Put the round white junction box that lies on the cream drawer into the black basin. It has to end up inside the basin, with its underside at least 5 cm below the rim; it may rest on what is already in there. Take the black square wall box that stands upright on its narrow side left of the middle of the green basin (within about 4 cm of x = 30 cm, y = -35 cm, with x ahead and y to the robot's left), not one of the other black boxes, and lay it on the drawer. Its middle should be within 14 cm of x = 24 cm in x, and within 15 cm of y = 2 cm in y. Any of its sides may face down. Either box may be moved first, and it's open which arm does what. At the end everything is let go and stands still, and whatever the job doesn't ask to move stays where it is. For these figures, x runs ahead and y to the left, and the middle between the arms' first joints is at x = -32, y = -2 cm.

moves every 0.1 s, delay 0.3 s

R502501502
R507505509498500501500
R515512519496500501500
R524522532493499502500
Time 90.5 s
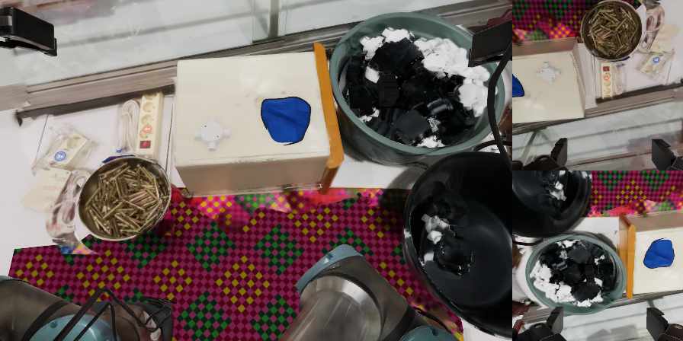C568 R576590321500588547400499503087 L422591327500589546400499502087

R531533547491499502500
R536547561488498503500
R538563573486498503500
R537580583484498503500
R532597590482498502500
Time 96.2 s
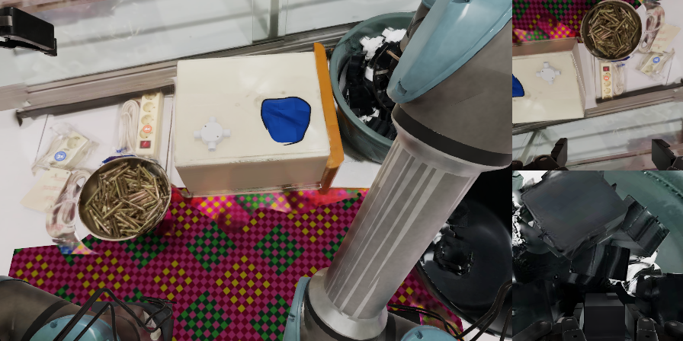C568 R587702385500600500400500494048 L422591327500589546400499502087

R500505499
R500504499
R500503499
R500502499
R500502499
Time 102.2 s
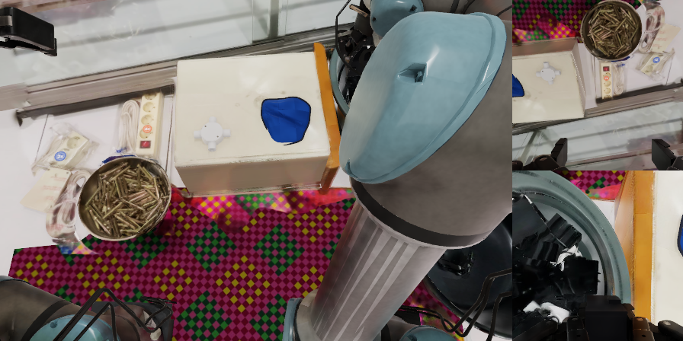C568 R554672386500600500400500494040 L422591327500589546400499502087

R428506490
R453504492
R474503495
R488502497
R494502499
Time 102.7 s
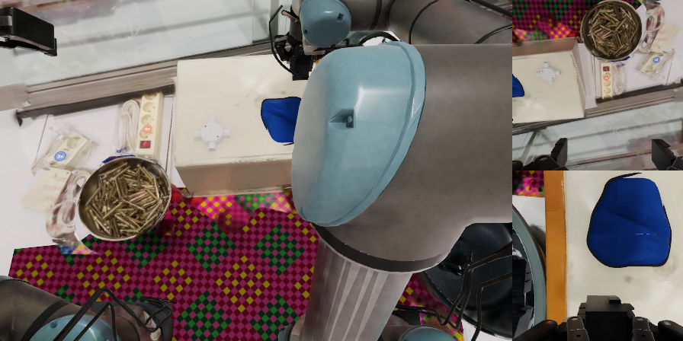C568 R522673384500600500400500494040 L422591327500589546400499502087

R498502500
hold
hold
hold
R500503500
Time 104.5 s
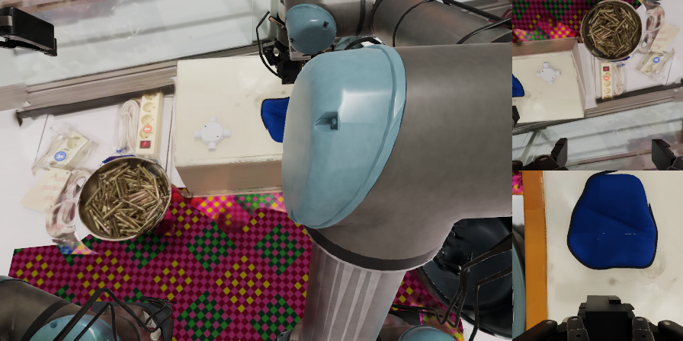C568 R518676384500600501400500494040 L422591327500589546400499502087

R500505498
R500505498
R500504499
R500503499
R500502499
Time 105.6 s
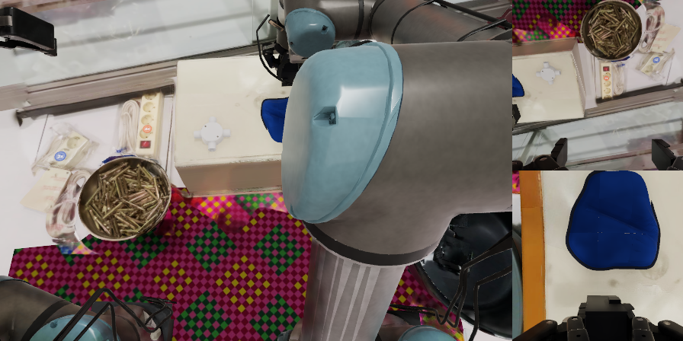C568 R518678383500600500400500494040 L422591327500589546400499502087

R500500499500500500536
R500500499500500500528
R500499500500500500513
hold
hold
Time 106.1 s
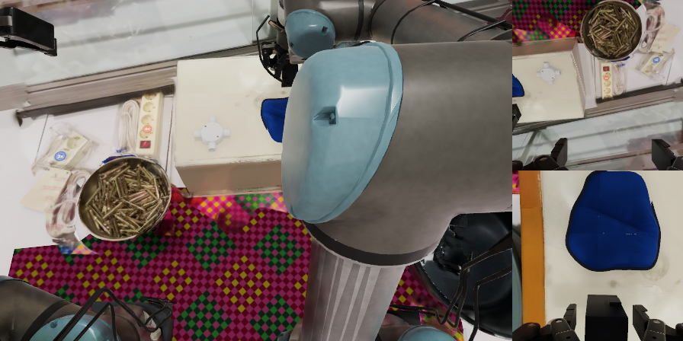C568 R518679383500600500400500494069 L422591327500589546400499502087

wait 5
R500494500
R500488500
R500483500
R500479500
R500477500
R500476500
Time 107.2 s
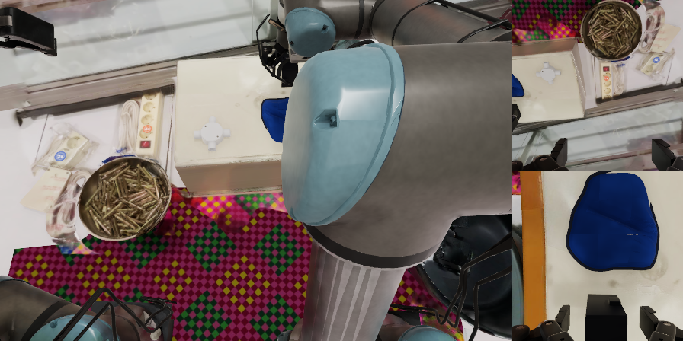C568 R518677383500600500400500494075 L422591327500589546400499502087

R500476500
R500476500
R500482500
R500488500
R500493500
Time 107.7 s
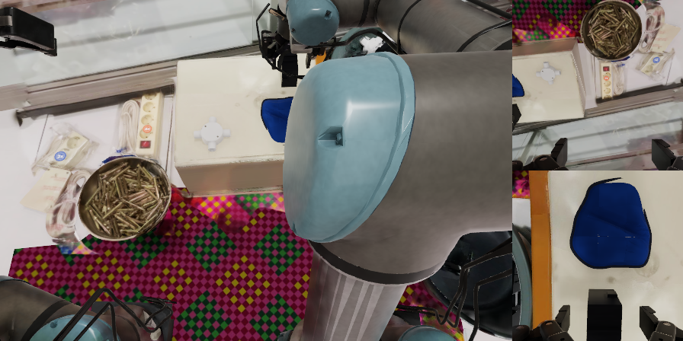C568 R518670383500600500400500494075 L422591327500589546400499502087

R500497500
hold
hold
hold
hold
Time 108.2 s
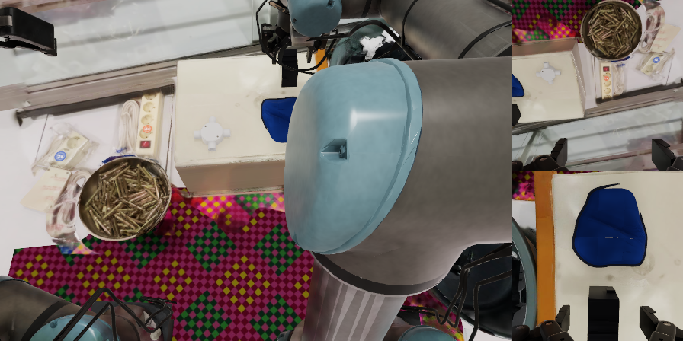C568 R518666383500600500400500494075 L422591327500589546400499502087

R488504493500495500500
R457510475500481500500
R417519447500464500500
R383527416500447499500
R399523425500454499500
R393526408500447499500
R425519430500461500500
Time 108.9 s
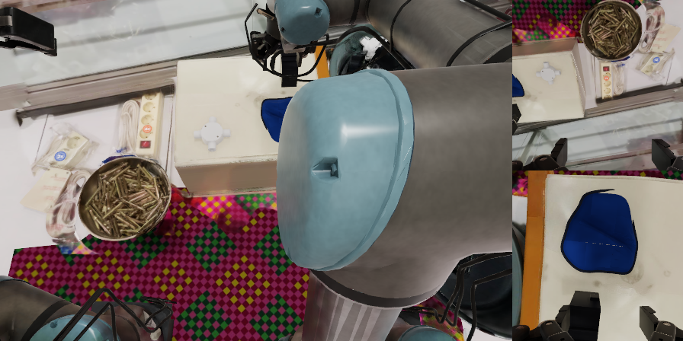C568 R509668378500600500402500481075 L422591327500589546400499502087

R426519423499460500500
R440516432499466500500
R456512449499475500500
R472508465500483500500
R485505480500491500500
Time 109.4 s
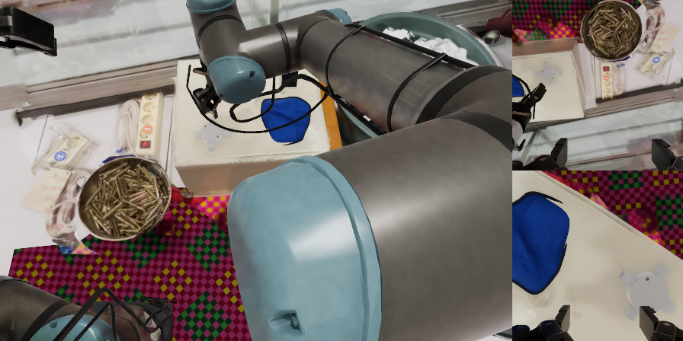C568 R480675355500600500422500438075 L422591327500589546400499502087

R493503490500495500500
R497501495
R499501497
hold
hold
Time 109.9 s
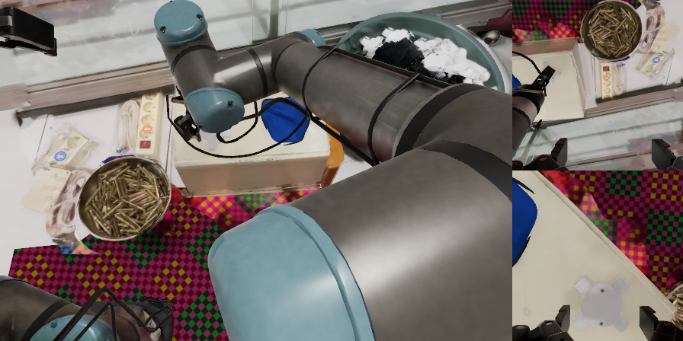C568 R471677345500600500434500425075 L422591327500589546400499502087

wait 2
R500505500
R500508500500501500500
R501511501
R501514501
R501514501500502500500
R501514501
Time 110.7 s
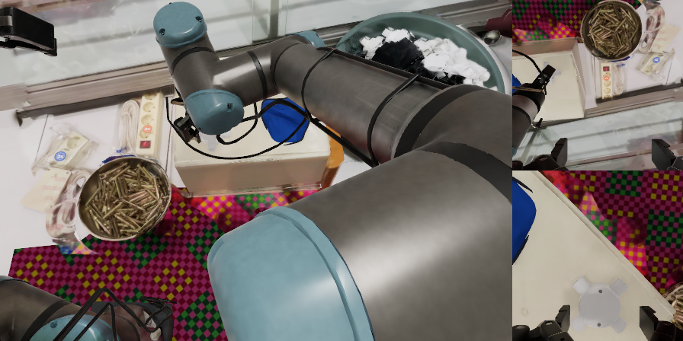C568 R470678344500600500435500424075 L422591327500589546400499502087

R501513501
R501512502
R501511502
R501510502
R501509501499502500500
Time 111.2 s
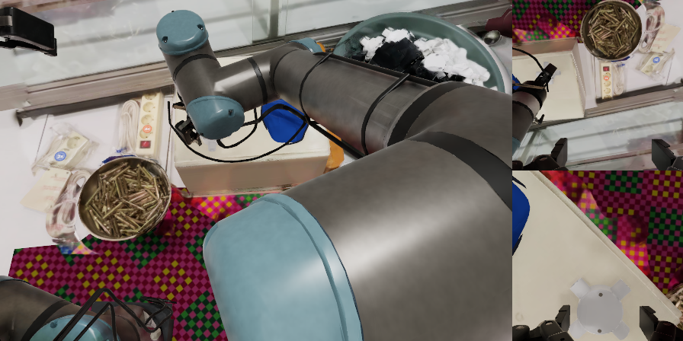C568 R470682345500600500434500425075 L422591327500589546400499502087

R502508501
R502508501
R501507501
R501507501
R501506501
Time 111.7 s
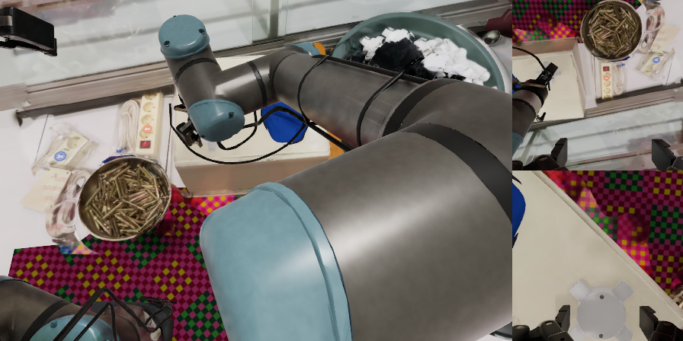C568 R471684345500600500433500426075 L422591327500589546400499502087

R501506501
R501506501
R501505501
R501505501
R501505501
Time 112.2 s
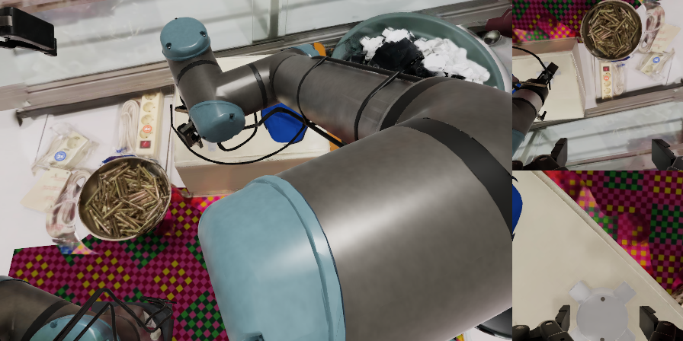C568 R471686345500600500433500426075 L422591327500589546400499502087

R501506501
R501506501500501500500
R501506500
R501504500
R501503500
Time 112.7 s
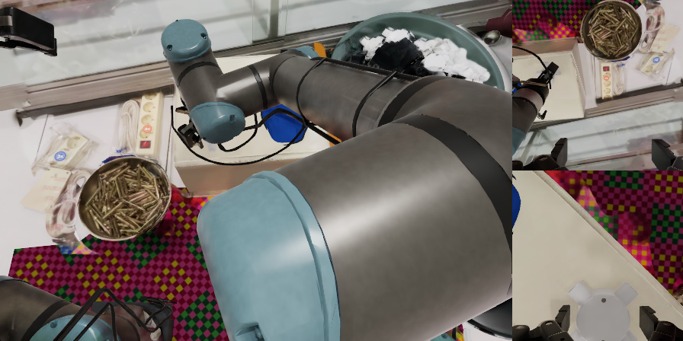C568 R471687345500600500433500426075 L422591327500589546400499502087

R501502500
R501502501
R501502501
hold
hold
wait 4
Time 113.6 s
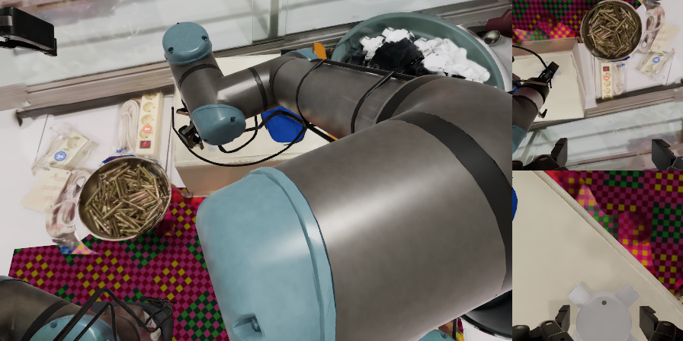C568 R471688345500600500432500427075 L422591327500589546400499502087

hold
R499499500500500500460
R499499500500500500460
R499499500500500500460
hold
R500500499500500500460
R500500499500500500460
R500500499500500500460
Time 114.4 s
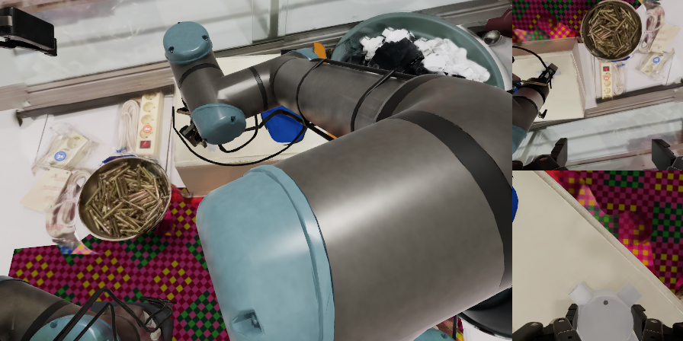C568 R471688346500600500432500427055 L422591327500589546400499502087

R500500499500500500460
R500494499
R500488499
R500482499
R500477500
R499475500
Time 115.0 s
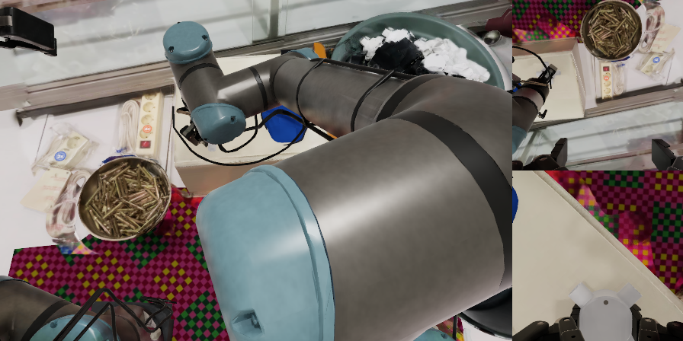C568 R471688345500600500432500427052 L422591327500589546400499502087

R499474500
R499476500
R499482500
R499488501
R500493501
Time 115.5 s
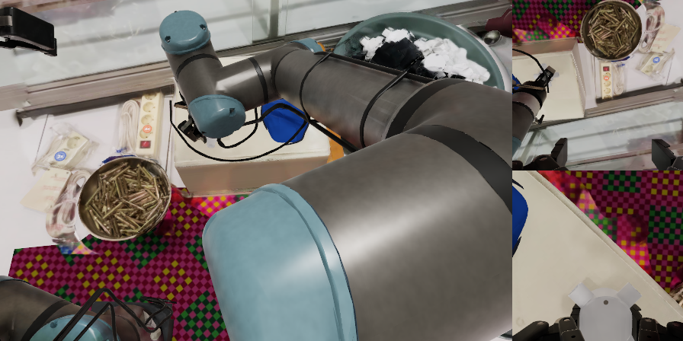C568 R471682345500600500432500427052 L422591327500589546400499502087

R500496501
R500498500
hold
hold
R503499502
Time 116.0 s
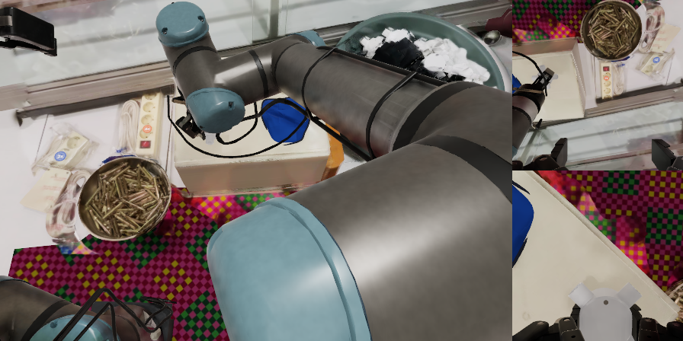C568 R471678345500600500432500427052 L422591327500589546400499502087

R514499507500503500490
R530498514500507500490
R552498522500511500490
R574498529500516500490
R597498533500521500490
R618497534500525500490
R597498526500520500490
R611498522500523500490
R625498516500526500490
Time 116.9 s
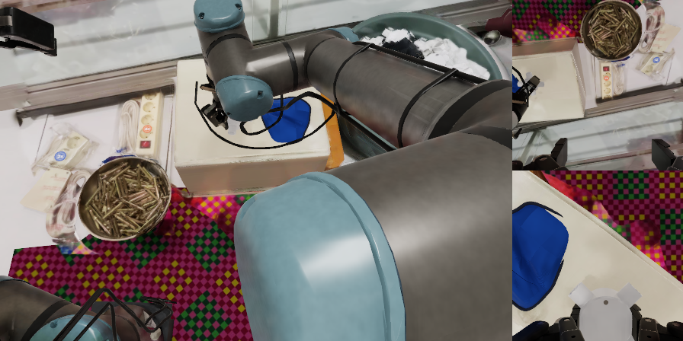C568 R488678352500600500423500436052 L422591327500589546400499502087

R602499511500521500490
R621499504500526500490
R635499495500529500490
R611499493500524500490
R626500483500528500490
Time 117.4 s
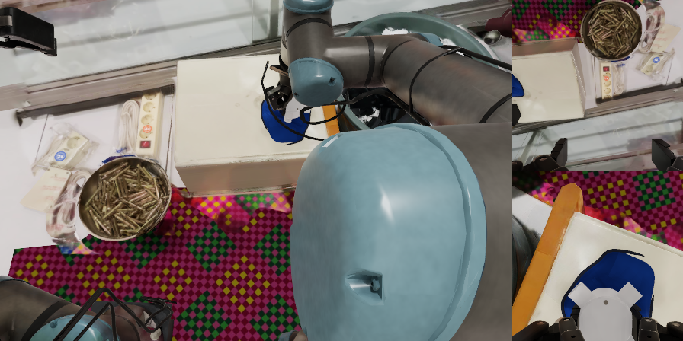C568 R522677359500600500410500457052 L422591327500589546400499502087

R636500470500531500490
R610500472500526500490
R621501459500529500490
R626501446500532500490
R600501453500526500490
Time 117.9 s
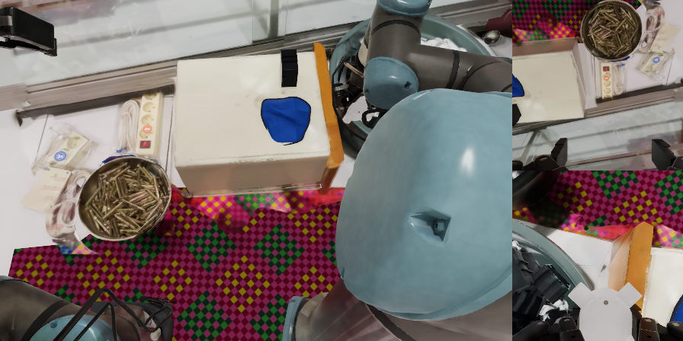C568 R559677356500600500401500484052 L422591327500589546400499502087

R607502440500530500490
R606503428500532500490
R583502440500526500490
R585503429500528500490
R582504420500529500490
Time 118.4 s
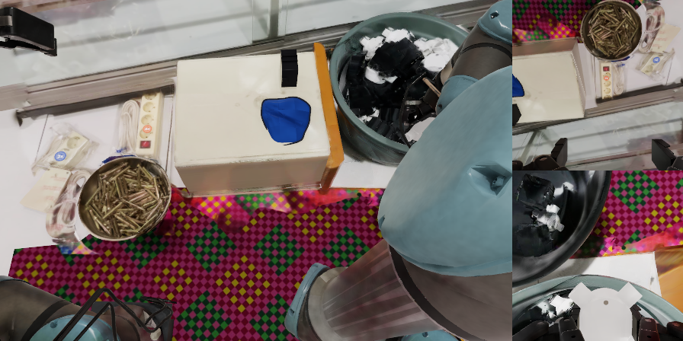C568 R593677342500600500401500514052 L422591327500589546400499502087

R581504409500532500490
R577505402500533500490
R567505402500533500490
R556505407500530500490
R544505416500527500490
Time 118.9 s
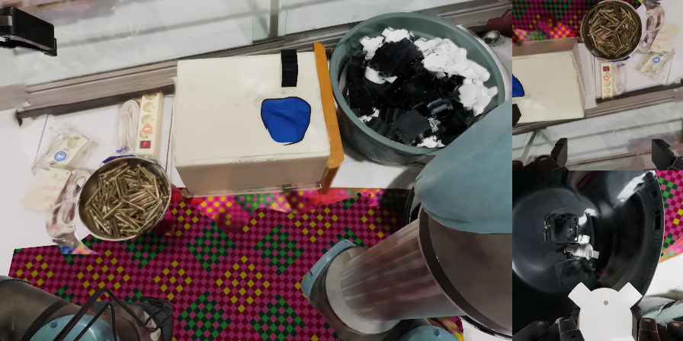C568 R619678320500600500410500543052 L422591327500589546400499502087

R533505427500523500490
R524504441500519500490
R516503457500514500490
R509502473500509500490
R505501484500505500490
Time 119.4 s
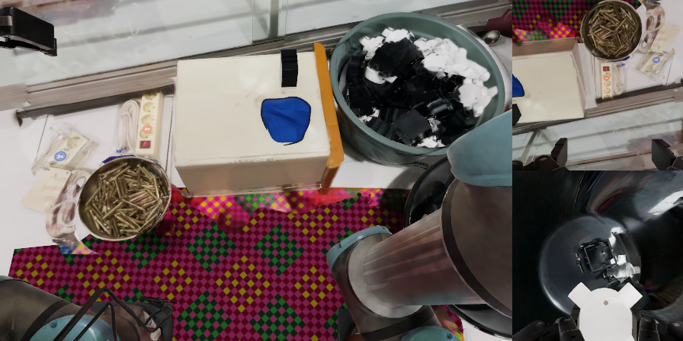C568 R636679293500600500427500568052 L422591327500589546400499502087

R502501492
R501501496
R501500498
hold
hold
